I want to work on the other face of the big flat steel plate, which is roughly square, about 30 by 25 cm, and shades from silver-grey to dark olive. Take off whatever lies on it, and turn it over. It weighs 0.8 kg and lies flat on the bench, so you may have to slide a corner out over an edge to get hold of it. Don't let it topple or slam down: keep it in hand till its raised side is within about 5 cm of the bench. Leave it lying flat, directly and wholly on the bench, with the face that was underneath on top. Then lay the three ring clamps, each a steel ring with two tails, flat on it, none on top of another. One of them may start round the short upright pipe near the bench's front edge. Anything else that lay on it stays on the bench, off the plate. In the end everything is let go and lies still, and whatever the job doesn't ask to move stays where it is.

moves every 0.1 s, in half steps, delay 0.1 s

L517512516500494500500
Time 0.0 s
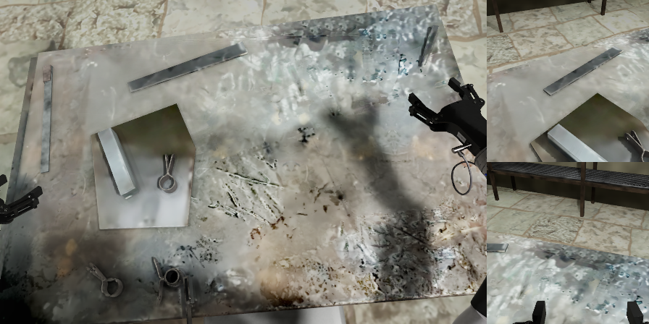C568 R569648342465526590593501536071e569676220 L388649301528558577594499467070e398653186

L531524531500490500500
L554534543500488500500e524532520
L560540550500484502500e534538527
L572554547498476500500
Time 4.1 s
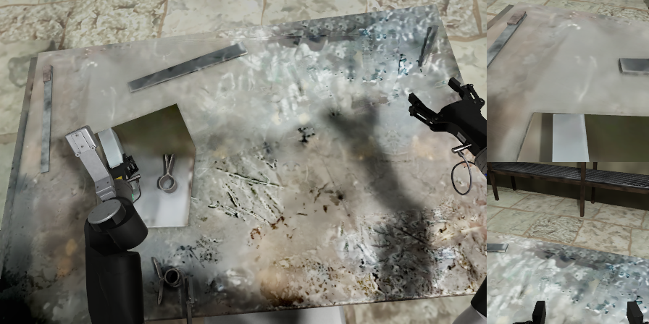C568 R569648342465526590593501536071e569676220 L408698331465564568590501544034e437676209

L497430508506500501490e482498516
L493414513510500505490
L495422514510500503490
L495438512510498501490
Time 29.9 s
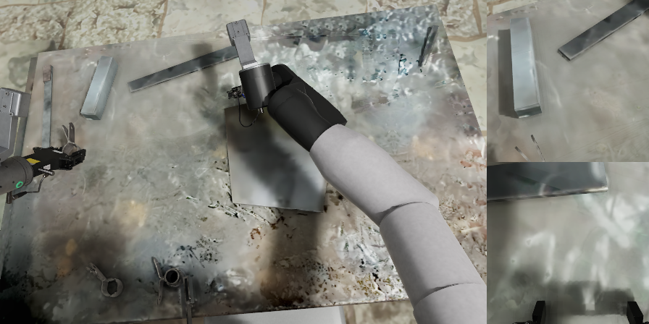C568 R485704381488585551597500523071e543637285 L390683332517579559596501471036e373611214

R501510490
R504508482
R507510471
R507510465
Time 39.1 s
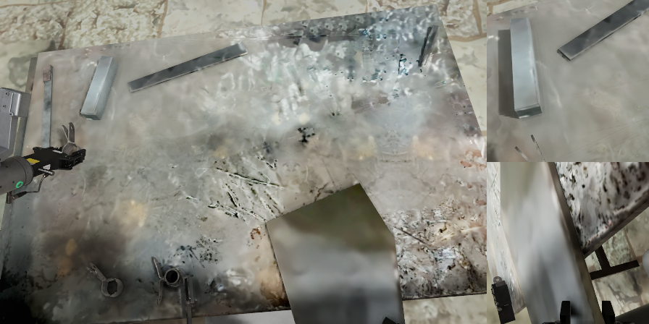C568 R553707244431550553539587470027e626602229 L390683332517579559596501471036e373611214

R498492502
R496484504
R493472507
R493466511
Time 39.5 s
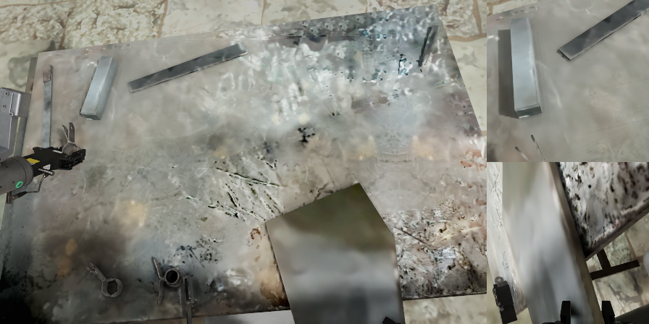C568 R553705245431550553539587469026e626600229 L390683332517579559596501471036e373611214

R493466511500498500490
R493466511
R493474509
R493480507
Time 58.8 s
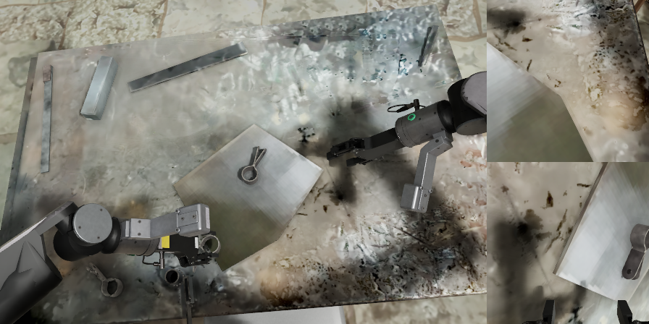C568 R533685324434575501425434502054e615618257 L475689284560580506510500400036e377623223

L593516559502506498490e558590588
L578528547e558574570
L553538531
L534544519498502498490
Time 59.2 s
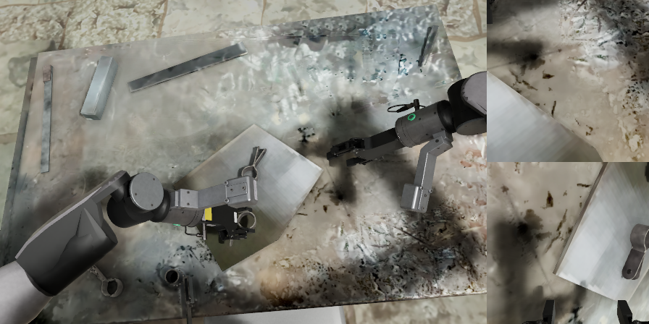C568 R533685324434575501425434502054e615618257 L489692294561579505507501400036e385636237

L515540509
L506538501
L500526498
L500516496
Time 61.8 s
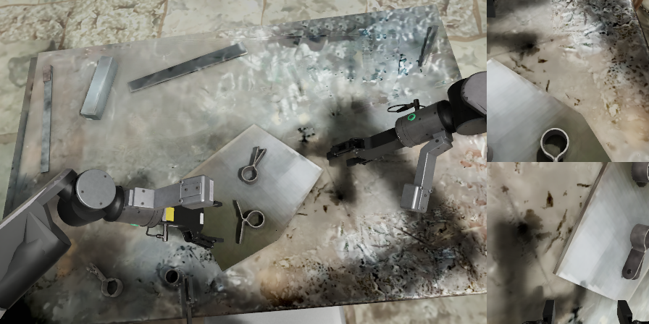C568 R533685324434575501425434502054e615618257 L470683290562578503504501400065e377623225

L378518452498502502500e482422416
L376522454
L374522454498500504500
L376520452
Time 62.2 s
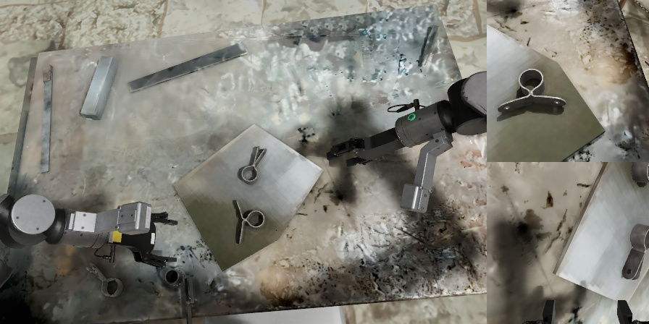C568 R533685324434575501425434502054e615618257 L447685281563578502502501400065e373607209

L376520452498500504500
L376520450
L378520452498500502500
L380520453498502502500
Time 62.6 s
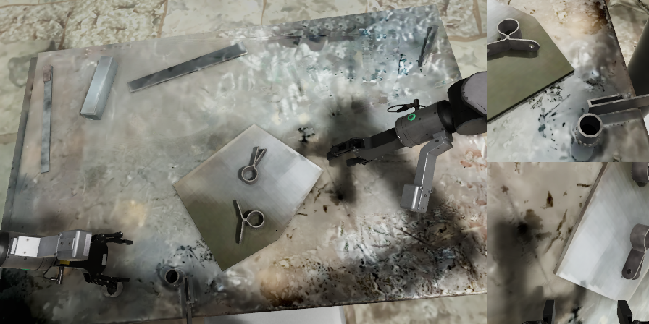C568 R533685324434575501425434502054e615618257 L423689271562578501500501400065e374595202

L380518455
L397516462e503480508
L411514468498500502500e501486512
L438510474
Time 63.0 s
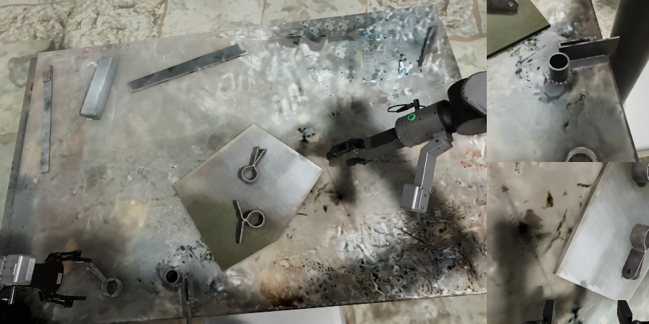C568 R533685324434575501425434502054e615618257 L402692263562578500498501400065e375591201

L457508484
L482502494
L494502497
hold
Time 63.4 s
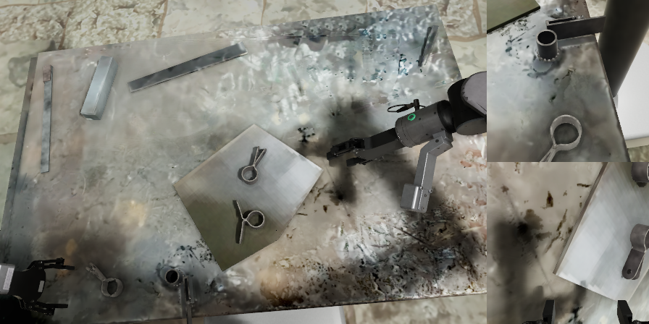C568 R533685324434575501425434502054e615618257 L395693260561579499498500400065e375591203

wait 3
L520502502
L538506502
L560514500
L568518500
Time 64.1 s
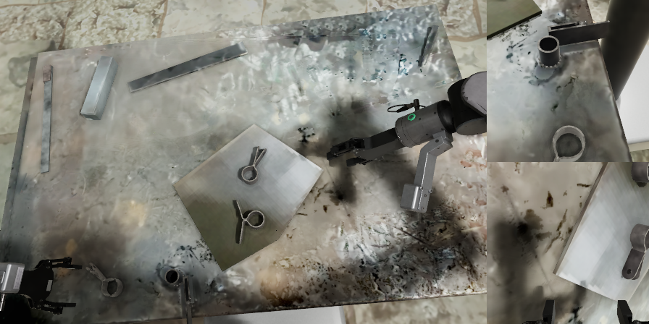C568 R533685324434575501425434502054e615618257 L400694261561579499498501400065e375590203

L566524498
L558530497
L542532498500500500494
L530530497500500500494
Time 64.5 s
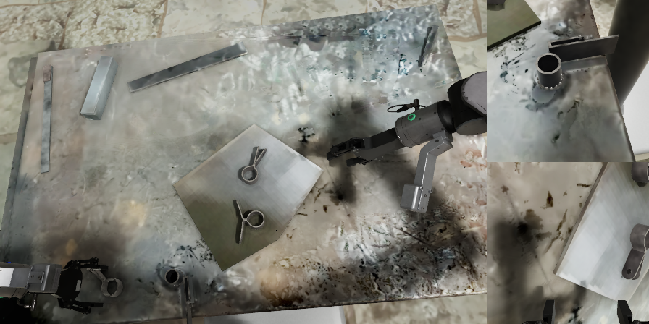C568 R533685324434575501425434502054e615618257 L412700261561579500498501400064e374592203

L518522498498500500488
L512516497498500498491
L506508501500500500460
L500502500500500500460
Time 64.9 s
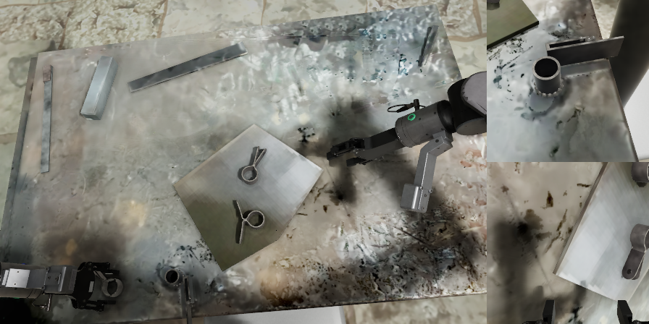C568 R533685324434575501425434502054e615618257 L415704261562579499498500400047e374595204

L500500500500500500460
L500500500500500500465
L500500500500500500465
L500500500500500500465
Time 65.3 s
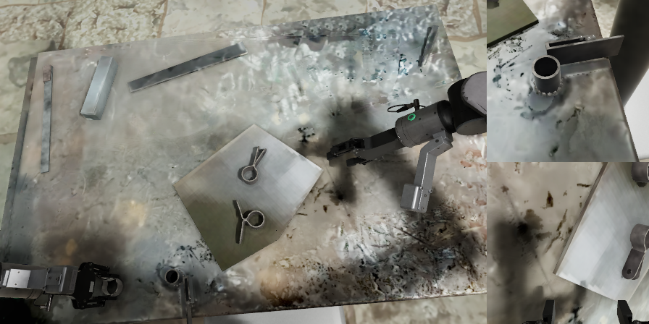C568 R533685324434575501425434502054e615618257 L415704261562579499498500400036e374594204

L500484500
L500468500
L500446502
L500434504
L498446504
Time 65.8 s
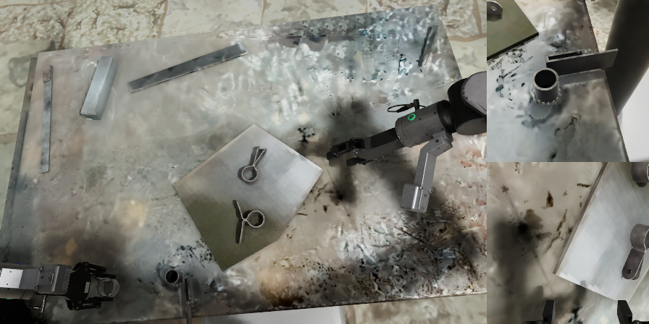C568 R533685324434575501425434502054e615618257 L415695260562578499498500400036e375589202

L498462504
L498480504
L498492504
L500496502
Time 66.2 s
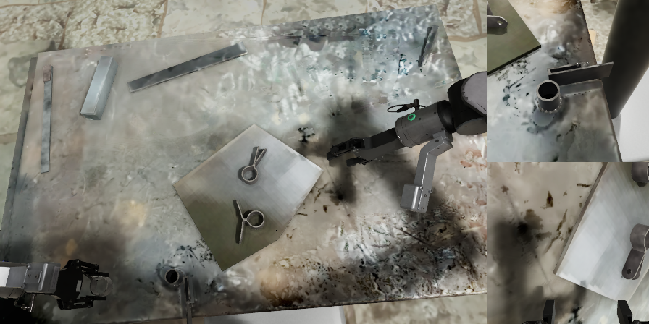C568 R533685324434575501425434502054e615618257 L415691260562579499498500400036e376585201

L500496502
L500498504
hold
Le501494506
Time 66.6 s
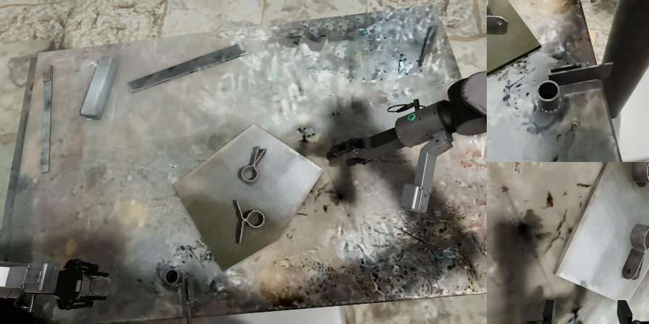C568 R533685324434575501425434502054e615618257 L415690260562579499498500400036e376585201

Le501492506
hold
hold
hold
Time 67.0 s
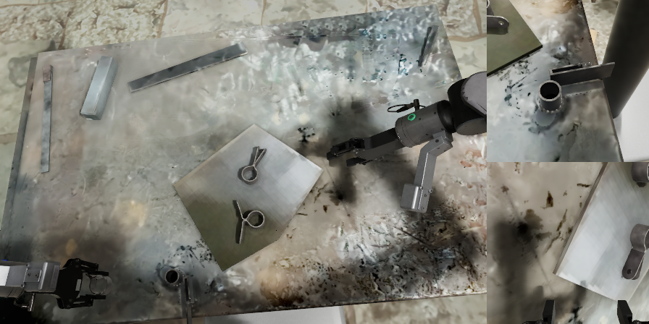C568 R533685324434575501425434502054e615618257 L415690261562579499498500400036e376584201

hold
hold
L521500516
L541500532500502500490
L572498551
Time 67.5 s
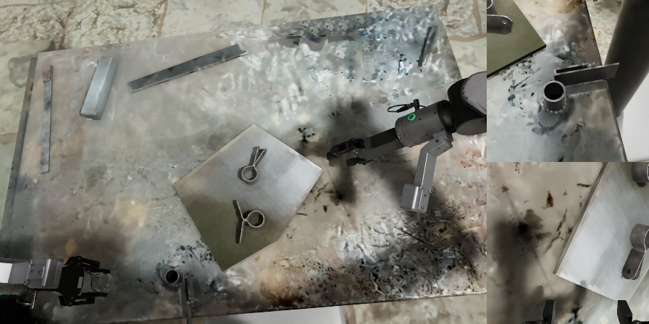C568 R533685324434575501425434502054e615618257 L418690264561579499498500400036e375588203

L586498564502504498490
L601496576502506498490
L609494582502506498490
L616490589504504496490
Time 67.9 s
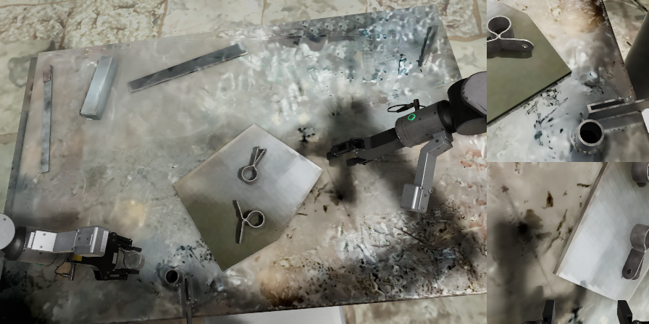C568 R533685324434575501425434502054e615618257 L432691275560580496496498400036e374602207

L616490589504504496490
L614492587505504494490
L610492587503504494490
L596506573
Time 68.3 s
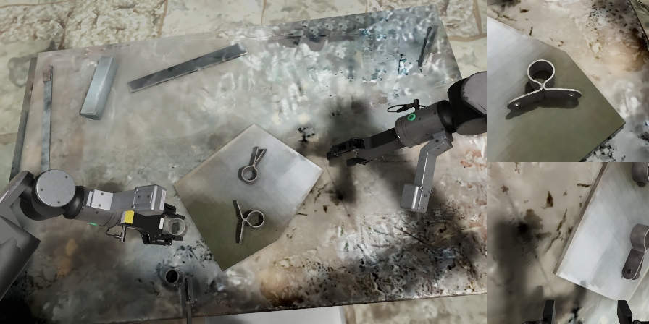C568 R533685324434575501425434502054e615618257 L456691293561579496494499400036e379629222

L583516562502504498490
L556530541
L540534528e520508542
L517536514e506494525
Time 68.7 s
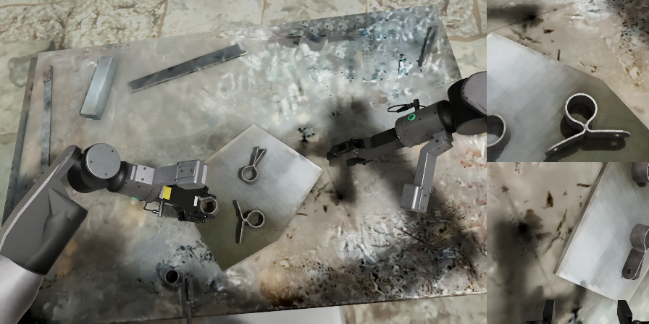C568 R533685324434575501425434502054e615618257 L468696302561579495492500400036e386639234

L504532504
L500520500
L502512500
L502506500500500500519e495490506
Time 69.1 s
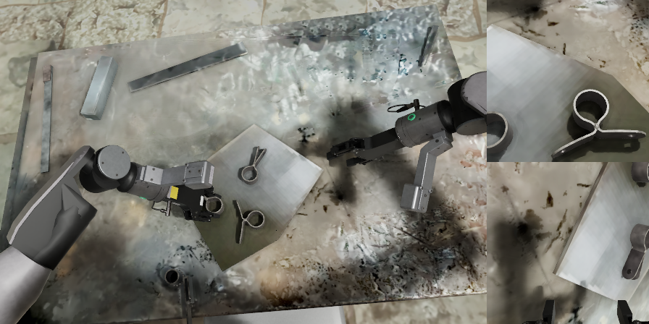C568 R533685324434575501425434502054e615618257 L469701303561579495492500400036e387639236

L502504498500500500519e495488506
L498500500500500500517
L500498500500500500505
hold
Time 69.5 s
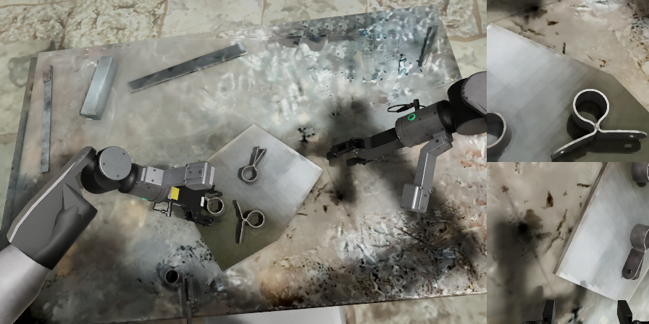C568 R533685324434575501425434502054e615618257 L469701303562579495492500400054e386638237

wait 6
L496490500
L490480501
L486466503
L482456504
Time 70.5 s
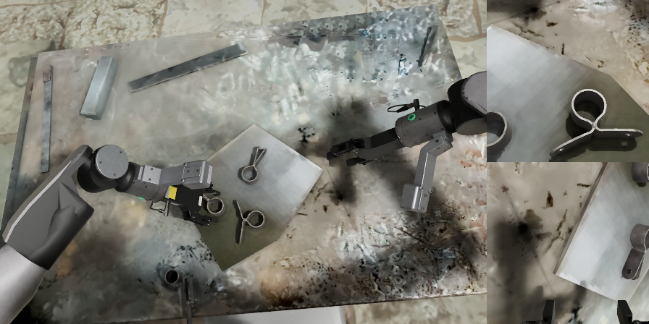C568 R533685324434575501425434502054e615618257 L467698303561579495492500400054e385635236

L478442504502500500506e480460500
L475434506502500500506e478454500
L471424507502500502508
L473418506500500500506
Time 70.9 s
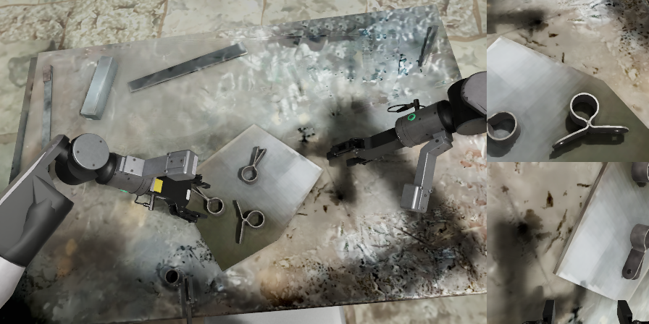C568 R533685324434575501425434502054e615618257 L463686303561579495492499400061e381629236

L477422506502500498506
L479432506
L486450505e490464501
L491462505e492464503
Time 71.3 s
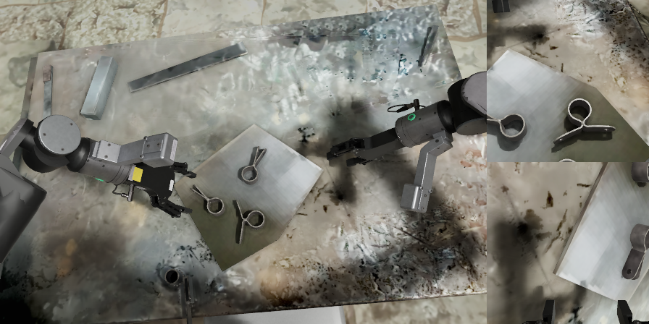C568 R533685324434575501425434502054e615618257 L459674304562579495492500400066e380624235

L494482503
L498494502
hold
hold
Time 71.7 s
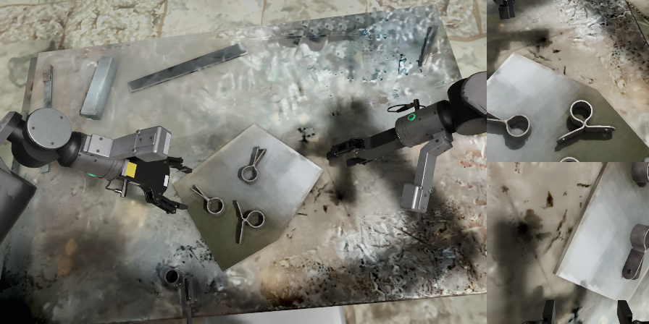C568 R533685324434575501425434502054e615618257 L458670304561579496492500400066e378620235

hold
hold
hold
hold
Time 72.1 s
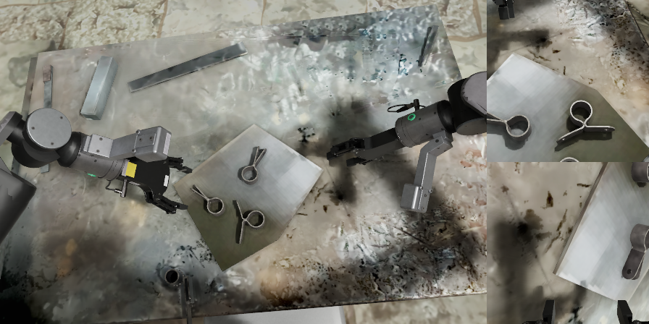C568 R533685324434575501425434502054e615618257 L458670304561579496492500400066e378620235

hold
hold
hold
hold
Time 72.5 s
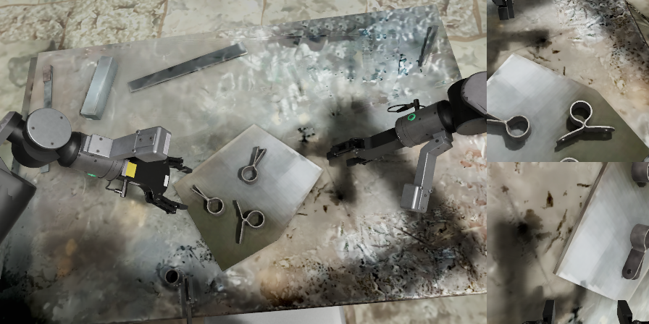C568 R533685324434575501425434502054e615618257 L458670304562579495492500400066e378620235

hold
hold
hold
hold
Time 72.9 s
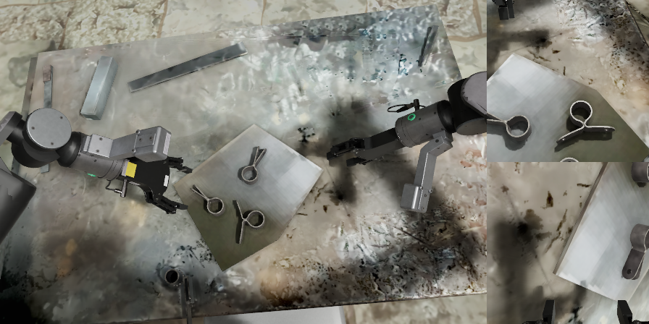C568 R533685324434575501425434502054e615618257 L458670304562579495492500400066e378620235

done
